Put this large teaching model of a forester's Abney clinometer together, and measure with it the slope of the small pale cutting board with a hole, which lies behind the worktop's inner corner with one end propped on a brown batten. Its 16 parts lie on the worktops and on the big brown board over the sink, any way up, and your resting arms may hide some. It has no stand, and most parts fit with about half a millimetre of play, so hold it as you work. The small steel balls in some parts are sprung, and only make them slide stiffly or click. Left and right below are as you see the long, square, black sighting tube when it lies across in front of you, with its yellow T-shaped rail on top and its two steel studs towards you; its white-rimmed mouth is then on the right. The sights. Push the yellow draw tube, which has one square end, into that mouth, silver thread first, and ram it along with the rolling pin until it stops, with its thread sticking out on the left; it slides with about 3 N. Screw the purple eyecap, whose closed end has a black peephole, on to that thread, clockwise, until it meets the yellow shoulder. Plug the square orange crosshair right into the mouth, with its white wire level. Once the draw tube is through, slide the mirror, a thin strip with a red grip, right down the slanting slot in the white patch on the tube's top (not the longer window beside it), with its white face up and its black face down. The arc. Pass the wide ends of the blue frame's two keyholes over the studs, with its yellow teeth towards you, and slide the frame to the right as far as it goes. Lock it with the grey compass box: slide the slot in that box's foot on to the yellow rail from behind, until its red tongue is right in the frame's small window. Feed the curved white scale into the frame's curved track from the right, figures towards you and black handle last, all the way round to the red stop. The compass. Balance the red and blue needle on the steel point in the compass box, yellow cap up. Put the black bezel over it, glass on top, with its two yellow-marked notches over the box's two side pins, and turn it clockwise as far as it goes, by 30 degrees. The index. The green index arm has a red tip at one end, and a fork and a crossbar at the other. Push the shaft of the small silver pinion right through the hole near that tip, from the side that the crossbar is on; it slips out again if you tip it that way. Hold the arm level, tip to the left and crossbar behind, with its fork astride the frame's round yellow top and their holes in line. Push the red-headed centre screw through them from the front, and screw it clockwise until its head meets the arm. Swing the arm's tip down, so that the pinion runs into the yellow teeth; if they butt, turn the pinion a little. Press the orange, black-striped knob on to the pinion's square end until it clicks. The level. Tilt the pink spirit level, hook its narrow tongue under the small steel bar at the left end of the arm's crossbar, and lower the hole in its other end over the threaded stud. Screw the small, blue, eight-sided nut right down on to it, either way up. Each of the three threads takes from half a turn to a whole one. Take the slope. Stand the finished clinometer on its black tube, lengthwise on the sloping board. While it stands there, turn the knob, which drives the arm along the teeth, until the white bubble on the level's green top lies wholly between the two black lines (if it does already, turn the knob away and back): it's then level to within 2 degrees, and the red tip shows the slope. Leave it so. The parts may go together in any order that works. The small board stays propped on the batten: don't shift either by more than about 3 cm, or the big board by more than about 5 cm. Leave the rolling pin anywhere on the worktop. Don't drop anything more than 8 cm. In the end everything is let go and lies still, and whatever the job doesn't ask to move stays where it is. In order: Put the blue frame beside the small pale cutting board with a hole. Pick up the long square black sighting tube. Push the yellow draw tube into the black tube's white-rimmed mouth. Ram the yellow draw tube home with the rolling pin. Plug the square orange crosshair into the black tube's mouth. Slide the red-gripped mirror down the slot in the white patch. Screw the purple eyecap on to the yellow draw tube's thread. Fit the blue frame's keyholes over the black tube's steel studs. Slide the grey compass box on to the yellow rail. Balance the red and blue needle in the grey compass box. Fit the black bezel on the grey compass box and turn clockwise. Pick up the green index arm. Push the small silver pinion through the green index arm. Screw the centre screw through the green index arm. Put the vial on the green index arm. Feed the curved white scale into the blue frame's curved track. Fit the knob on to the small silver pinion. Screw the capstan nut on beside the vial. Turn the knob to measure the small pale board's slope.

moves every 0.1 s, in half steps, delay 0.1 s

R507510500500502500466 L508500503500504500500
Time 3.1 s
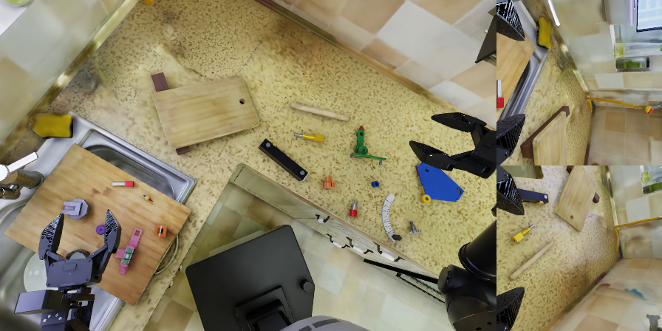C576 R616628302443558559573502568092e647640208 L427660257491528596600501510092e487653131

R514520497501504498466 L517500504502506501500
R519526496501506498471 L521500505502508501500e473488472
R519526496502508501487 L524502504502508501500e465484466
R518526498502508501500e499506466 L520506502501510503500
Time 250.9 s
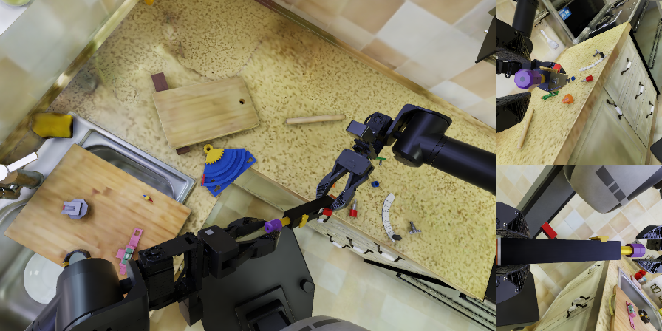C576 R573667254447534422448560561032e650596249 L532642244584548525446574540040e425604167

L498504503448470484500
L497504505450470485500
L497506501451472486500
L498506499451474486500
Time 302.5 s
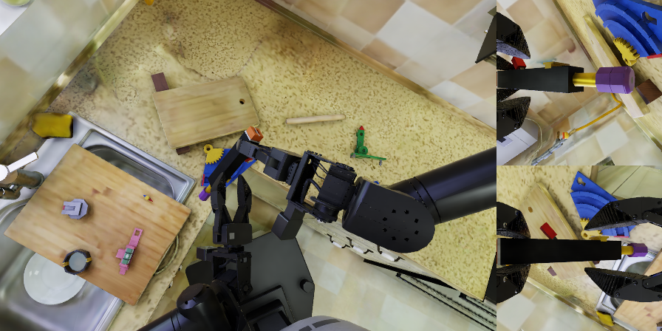C576 R516647293450571550418443499032e621559263 L510657277498503600418443500051e442632168

L498500520500498500500
L497500518
L497500518
L495500518
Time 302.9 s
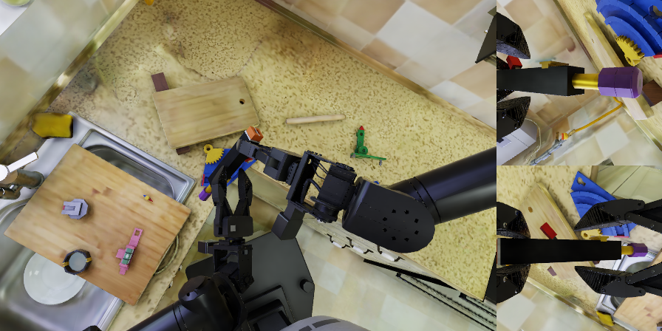C576 R516647293450571550418443499032e621559263 L510657282497503600418443500051e443632170

L497500515
L498500513
L498500513
L496500509499498502460
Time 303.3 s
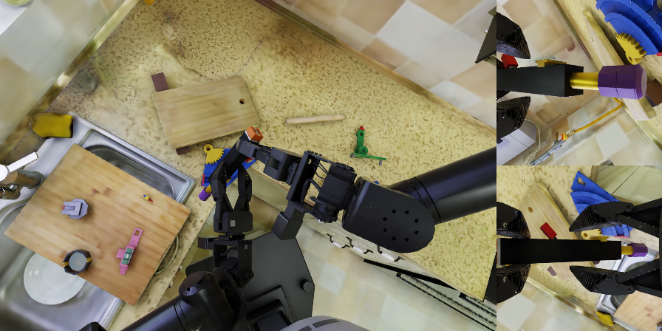C576 R516647293450571550418443499032e621559263 L510658284497503600418443500051e444632171

L497500505499500502460
L496498502500500500460
L500500500500500500469
L500500500500500500469
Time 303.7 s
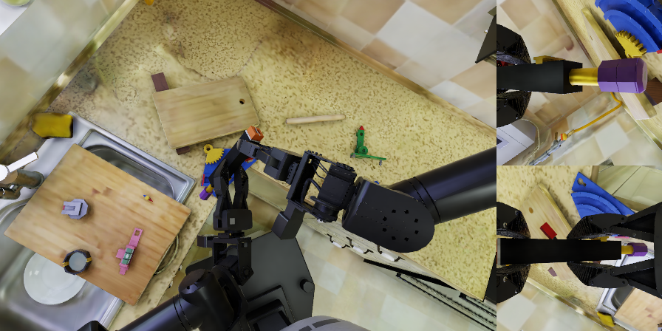C576 R517648294450571550418443500032e621559263 L510658285497504600418443499032e444632172

L500500500500500500469
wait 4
R498500499500500500514
R498500499500500500514
R500500500500500500512
R504504501501502498505
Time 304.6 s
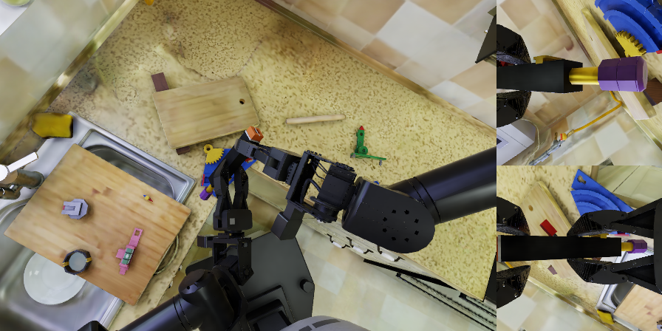C576 R516647293449570550419442499041e621559263 L510658284497504600418443499032e444632172

R507506500
R506506499
R504506501
R504506501
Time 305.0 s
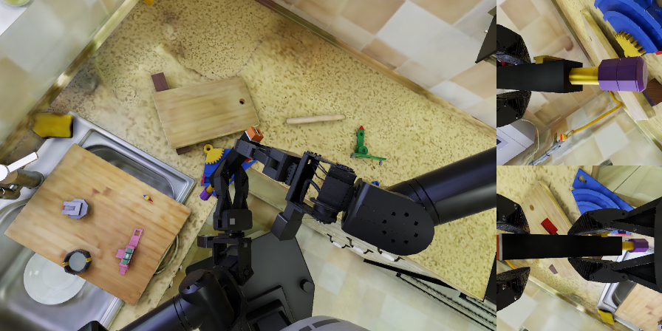C576 R516647293450570551418442499044e621558262 L510658284497504600418443500032e444632172

R509496494
R515486489
R515482489
R517480490500500500509
R516480487500500500509
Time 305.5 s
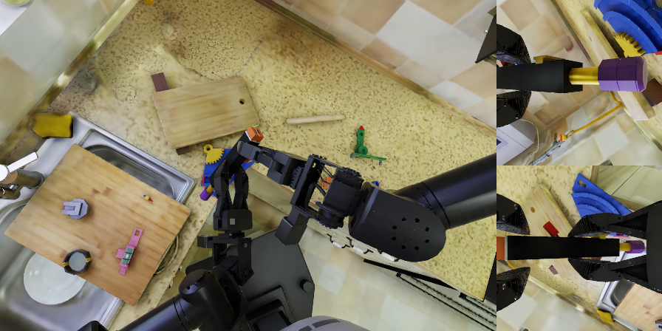C576 R519644291450570551418443499046e623557261 L510658284497504600418443500032e444632172

R516478487500500500507
R516478487
R513484492
R512484489
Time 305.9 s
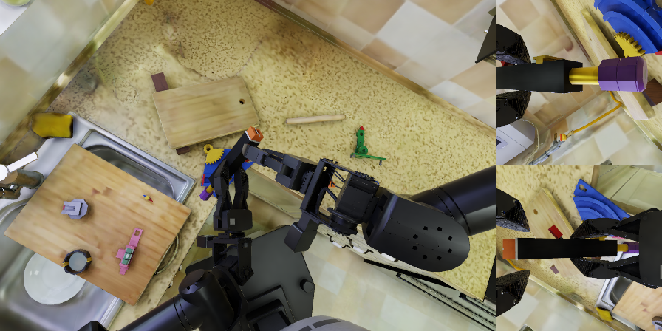C576 R521641288450570551418443499052e627555259 L510658284497504600418443500032e444632172

R516482487
R511484491
R505492496
hold
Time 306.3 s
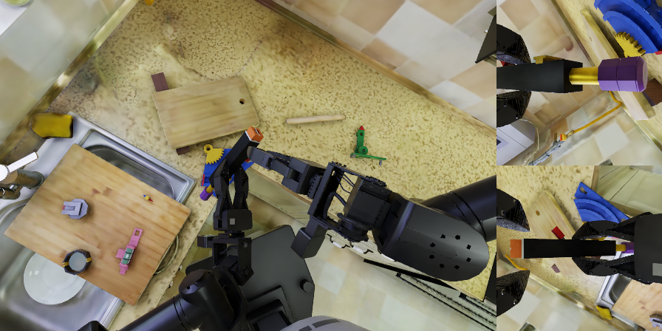C576 R523638286450570551418443499052e629554258 L510658284497504600418443500032e444632172

hold
hold
R502506501494504498514 L493494507493504493490
R501514498489506498514 L485490514485508487490
R497518498489506498511 L473484518483508483490
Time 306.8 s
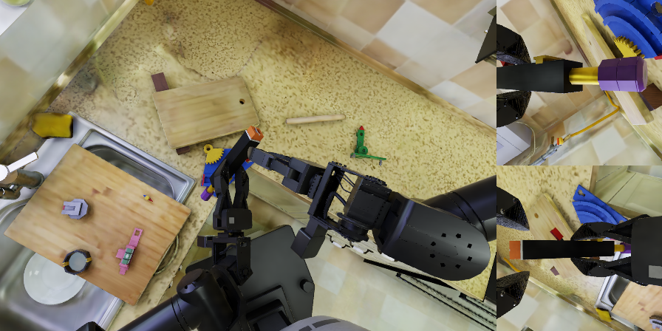C576 R523639286451572550418443502059e629554258 L510658285499509600416446504032e443631172

R496522495488504496505 L472484520481508482490
R497518498489504495500 L477486516484506484490
R497518501489504495500 L475488515484506484490
R495520497488504496500 L475496515479510481490
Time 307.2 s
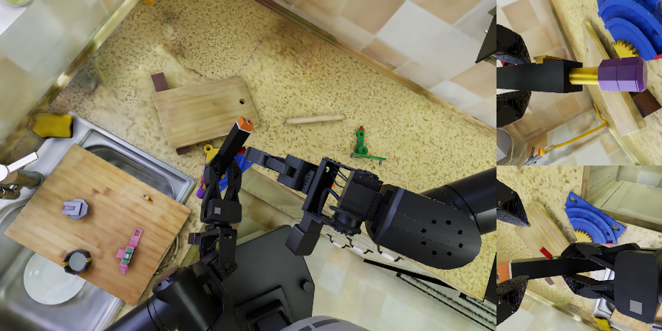C576 R523642286455577545416446509066e628555259 L505657288507522597411458516032e437625170

R497516498489504498500 L475494512486506485490
R497520498489506495500 L470492511486506485490
R496526499486506495500 L477504506479510478490
R494530501485506494500 L467500506477510477490
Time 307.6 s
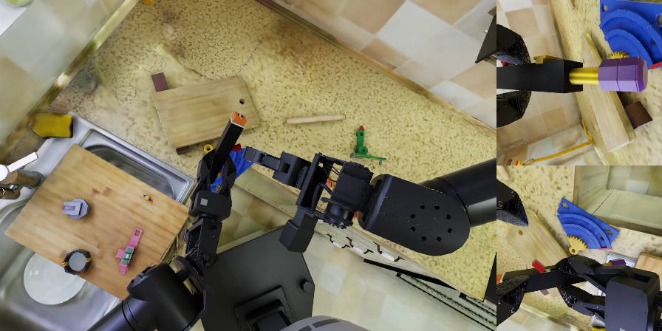C576 R523647285460583539415450517066e625557261 L502658290519535592407476529032e433619168

R496530502485508494500 L467496506477510477490
R494518501491504496500 L475496505487506486490
R494520501489504498500 L474498502489504485490
R495526504486506495500 L483504493482508478490
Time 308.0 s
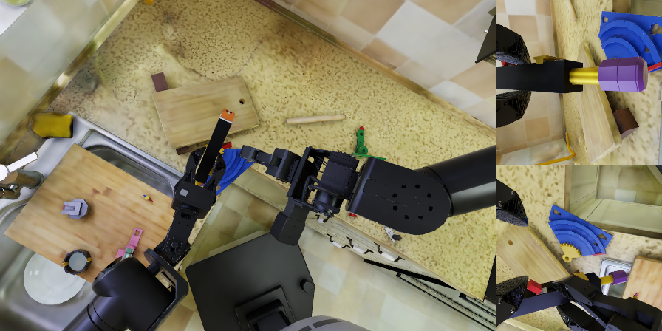C576 R522651285464587534414455524066e622559262 L498657290528542586407490535032e429614166

R495520504491506496500 L480500498487506484490
R493520503489506498500 L476496496487506484490
R493526503486506495500 L482502487482510478490
R495522504491504496500 L480500494487506484490
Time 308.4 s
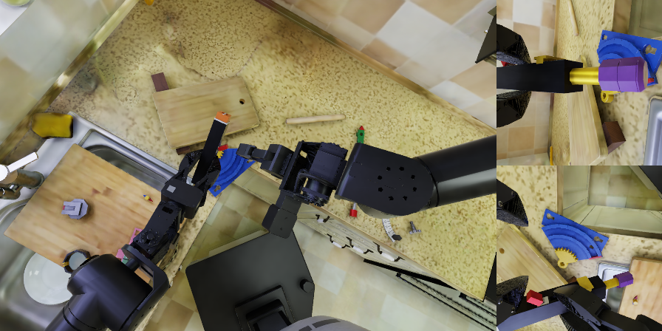C576 R522656286468591527414460533066e619561264 L496658288542548577410510543032e428611165

R492520504489504498500 L477498494487504484490
R492526502486506495500 L486500481483508476490
R494522505491506496500 L482500487488506482490
R492522502489506498500e487524508 L480500486488506482490
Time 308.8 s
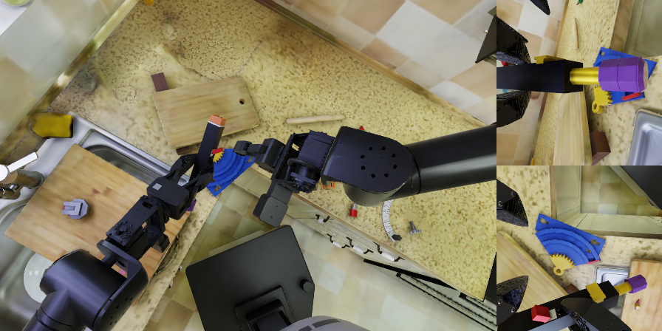C576 R521660287471593522414465538066e617564265 L493658286550549572414524544032e426609164

R493526503485506497500e487528508 L488500479484508474490
R492522502489506498500 L484500484486504481490
R493522503489506498500 L483500483488504482490
R493524500488506496500 L489498473487508474490
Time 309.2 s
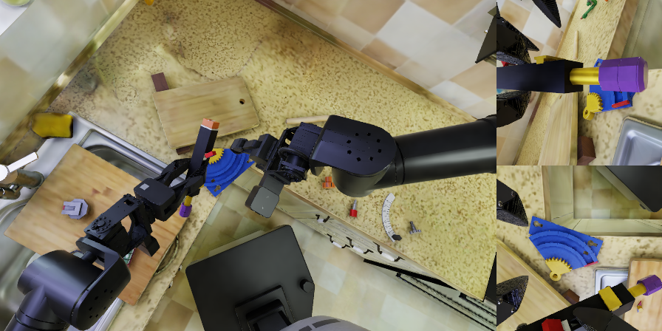C576 R519664287473595515415469544066e614567266 L491659282560547565420539546032e426607163

R495524504489506498500 L486500478488506479490
R492522502489504498500 L483502479488504479490
R493524500488506496500 L491498474488504475490
R493522503488506496500 L488500475487504476490
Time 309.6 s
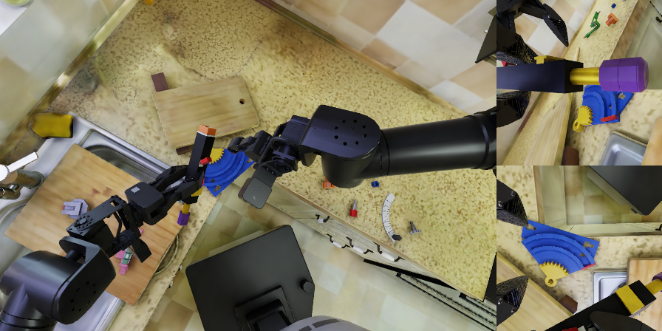C576 R518669288476597508417476550066e610571267 L489658277571541557431556545032e425607162

R493522500488506496500 L489502470486504478490
R493524503488506496500 L490500469487504476490
R493524500488506496500 L490500469488504475490
R497516501494504498500 L493504478491502484490
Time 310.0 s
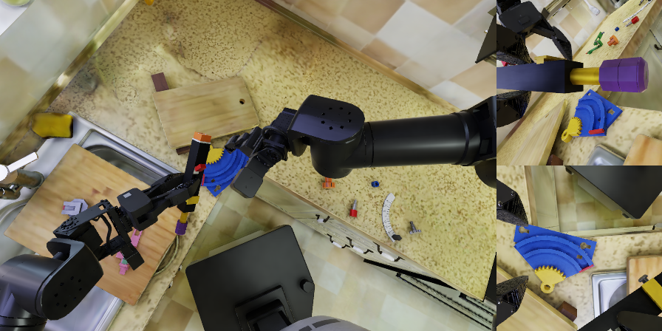C576 R517673288479598501418482555067e607574268 L487658273577536552440567543032e425607161

R496514499494504498500 L495502479491502484490
R494518498491504499500 L496498471490504479490
R496522499489506498500 L494502467488504475490
R498518499491504499500 L495502475491502482490
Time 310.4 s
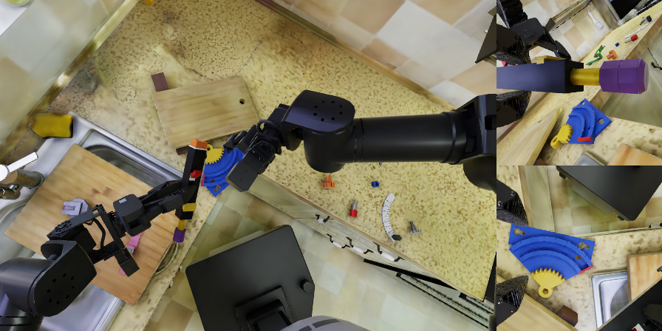C576 R517676288480598497420486558067e605576268 L486659268582530549449576540032e425607161

R497516498491504499500 L496502478491500484490
R496516499491504499500 L498498474491502482490
R494516498492504497500 L495500472491502482490
R497514498494504498500 L494500477493502483490
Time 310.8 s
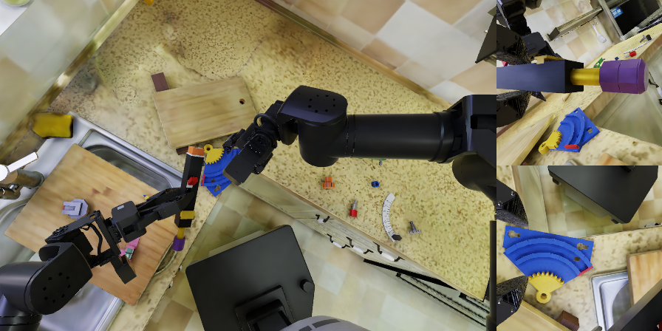C576 R516679288481598491421490561067e603579268 L485659264586524546457583537032e426608160

R497512498494504498500 L498498479493502483490
R498512499494504498500 L496498481493500485490
R497512498496502499500 L501496481495502487490
R497510498496502499500 L501496481495502487490
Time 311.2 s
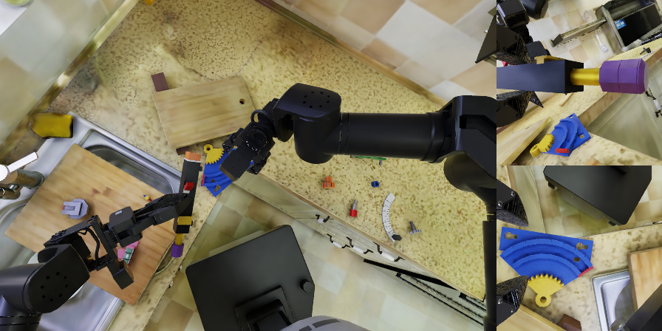C576 R516681288482598488423493564067e601581268 L484659261588518544465587534032e426609160

R498510496496502499500 L499498484495500487490
R497508498496502499500 L500498486496500488490
R498508496496502499500 L500498486495500489490
R497506498 L501496488495502489490
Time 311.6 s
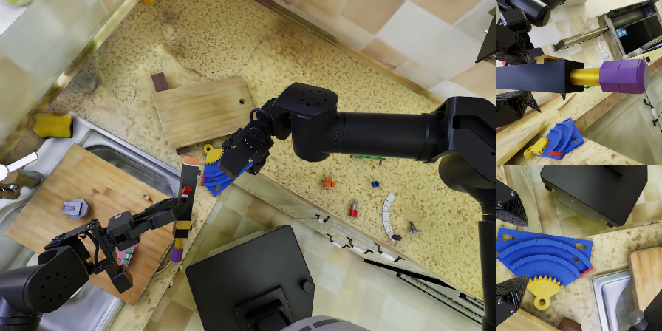C576 R516683288482597486424496565067e600582268 L483660258589514544470590532032e426609159

R497506498496502499500 L501494488495502489490
R497506498 L500496490497500491490
R498506499 L501494488497500491490
R498506496497500501500 L501494488497500491490
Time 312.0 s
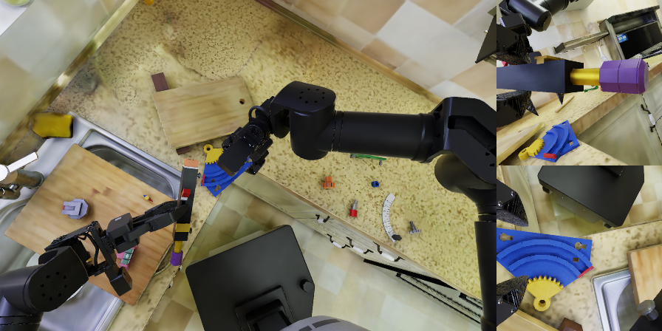C576 R516684288482597484425497566067e599584268 L483660257590511543474592531032e426610159

R497506498496502499500 L498494489497500491490
R498508499 L498494489497500491490
R497506498 L498496489497500491490
R498506496497502501500 L499496487497500491490
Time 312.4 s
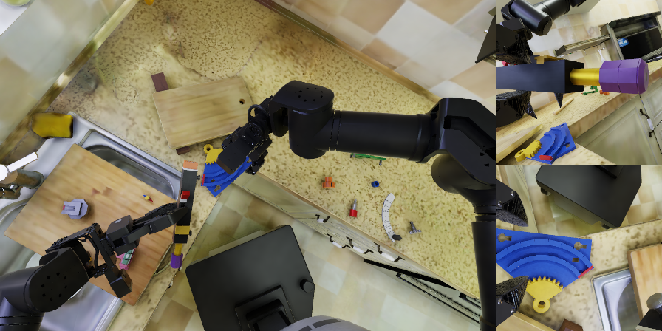C576 R516685288483597482425499567067e598585268 L483659256590509542477593530032e426610159

R498506496 L499496487495500489490
R498506499496500499500 L500494490497500491490
R498504499 L499494494497500493490
L501494496
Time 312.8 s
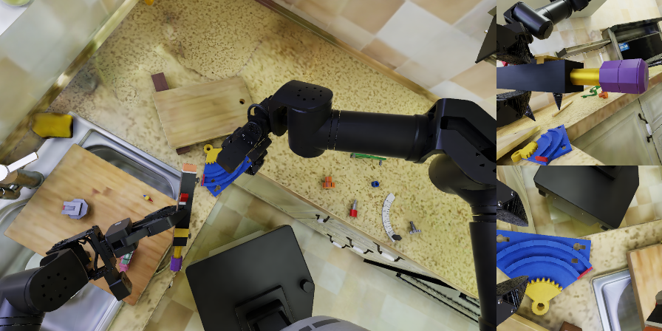C576 R516686288483597481426500567067e597585268 L483660254590507542479594528032e426610159

L501494496
L502492497
L502492497
L501496498
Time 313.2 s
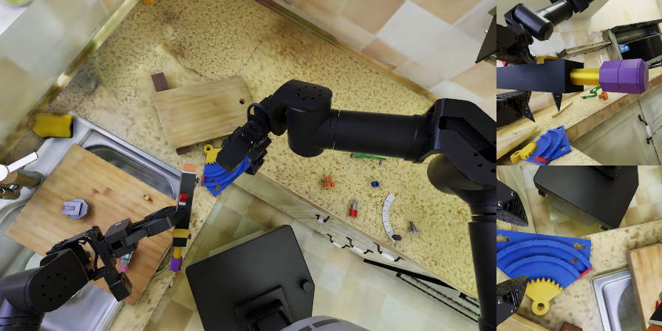C576 R515686288483596480426500567067e597586268 L483659254591506542481594528032e426610159

hold
hold
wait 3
R498510496500500500492
R496520495503500499492
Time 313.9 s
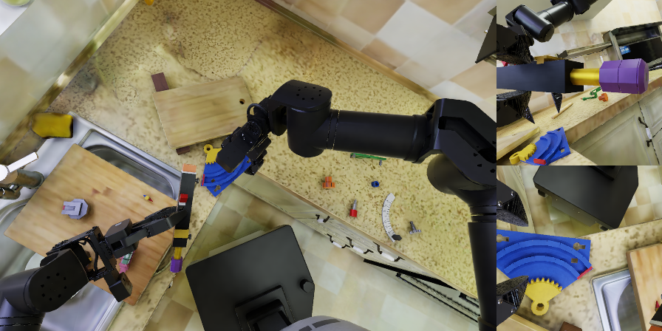C576 R515686288483596480426500567066e597586268 L483659254591505542481594528032e426610159

R496524495503500499494
R501522496
R501520498
R500520500
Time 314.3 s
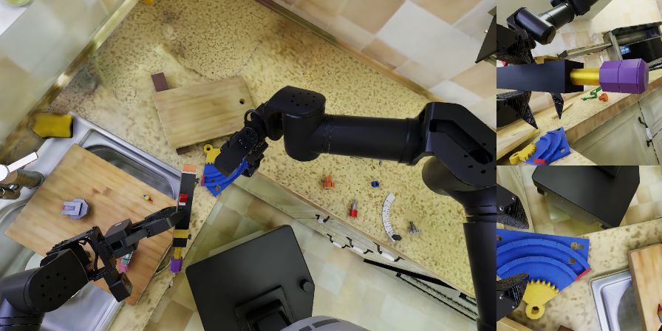C576 R514690287483597481426500567060e596588267 L483659254591505542482594528032e426610159

R499518497
R501518498
R501516498
R500514500
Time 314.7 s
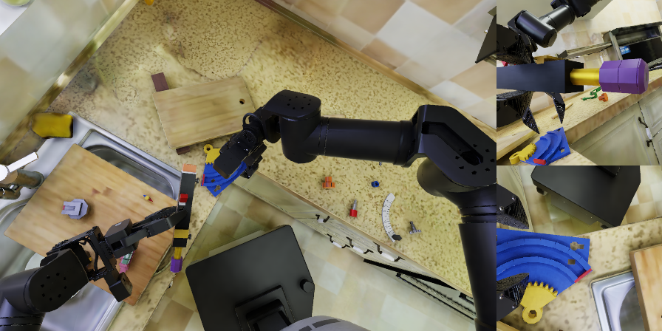C576 R514693286482597481426500567060e595590267 L483659254591505542482594528032e426610159

R500512500
R500512500
R503508499
R503506499
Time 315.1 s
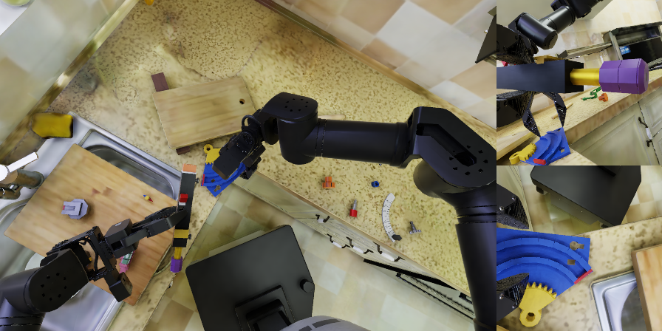C576 R514695286483597481426500567060e594591267 L483659254591505542482594528032e426610159

R502508501
R500510500
R500510500
R500508500
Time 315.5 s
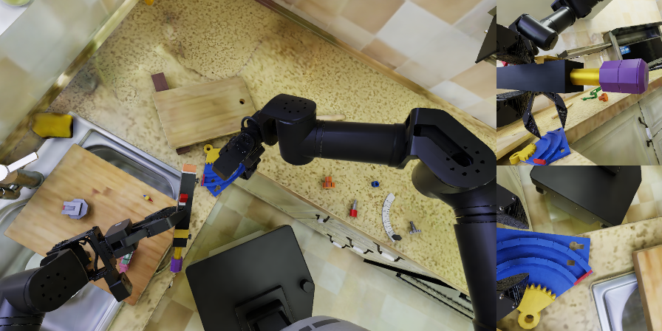C576 R513696285483597481426500567060e594592267 L483659254591505542482594528032e426610159

R502510501
R501510498
R503508499
R502508501
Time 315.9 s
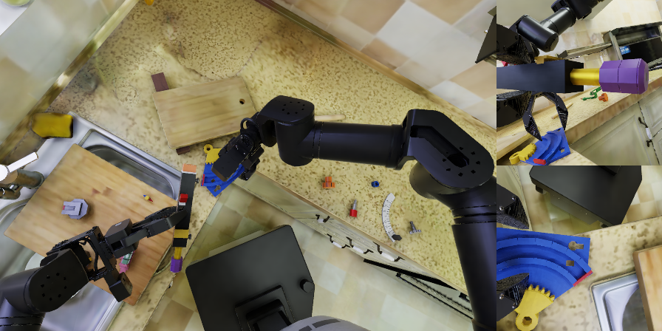C576 R513697285482597481426500567060e593592267 L483659254591505542482594528032e426610159

R500510500
R500510500
R502506501500500500460e504512498
R503502502501500498460e506510499
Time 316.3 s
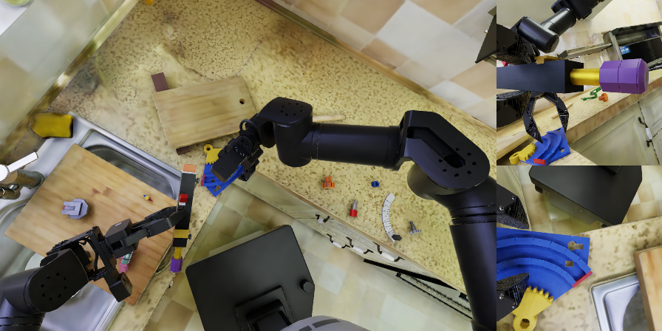C576 R513699285483597481426500567056e593593266 L483659254591505542482594528032e426610159

R502502501500502500460
R502500501500500500463
R503500502500500500463
R502500501500500500463
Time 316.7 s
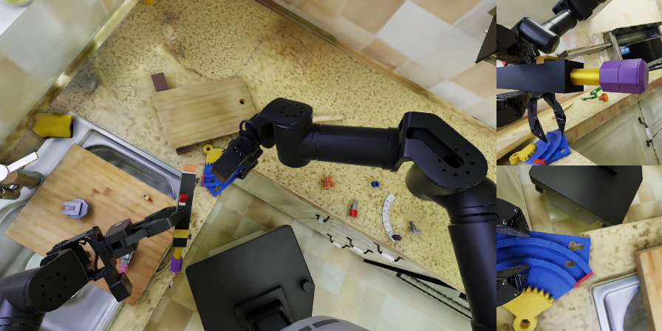C576 R513699285483597481426500567037e593594266 L483659254591505542482594528032e426610159

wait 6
R500488500
R500476500
R496466502
R496466502
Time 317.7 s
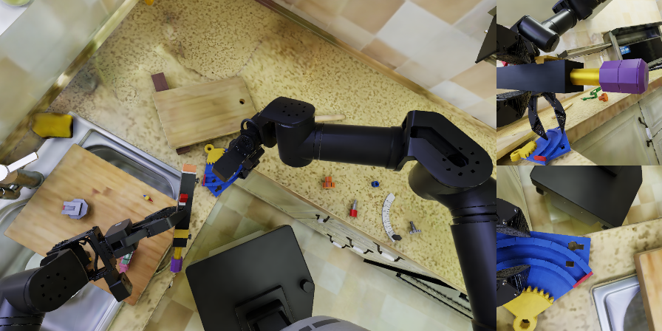C576 R514697285483597481426500567037e594593267 L483659254591505542482594528032e426610159

R496466502
R499466502502500501490
R496464502502498504490 L502500501
R496464502
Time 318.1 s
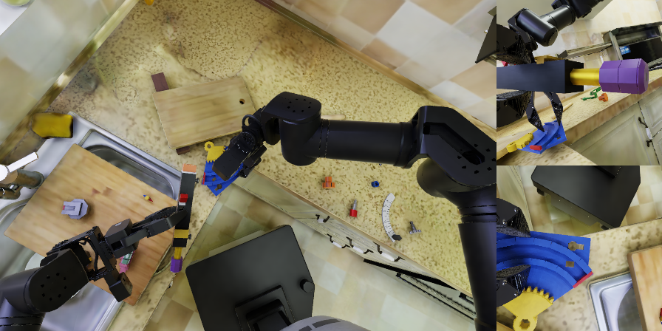C576 R514690285483597481425499567037e596589267 L483659254591505542482594528032e426610159

R496464502502498504490
R497466501
R501468503506496509490 L505500503
R501466506510494514490 L508500506
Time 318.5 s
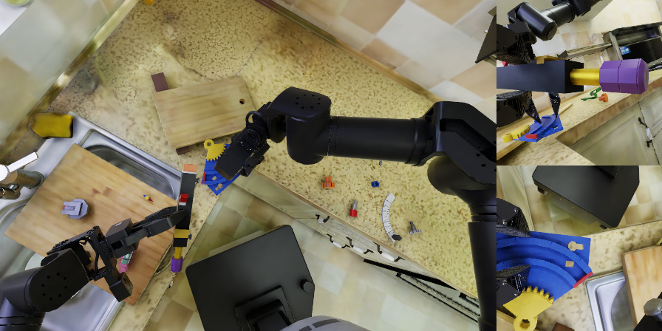C576 R514685285481597482425497566037e600586268 L483659254591505542482594528032e426610159

R504466505510494517490 L511498505
R501476503506494512490 L508498503
R506480502510492517490 L509496504
R508480503517488524490 L513496509
